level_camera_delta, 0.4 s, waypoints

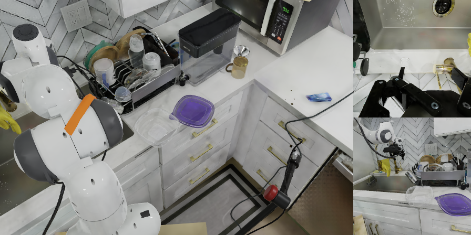R -521 833 829, -26 92 31, -79 -1 -62, 89. Camera 1026, 0 78 62, 100 0 0

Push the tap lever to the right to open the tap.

R383526573512481509500
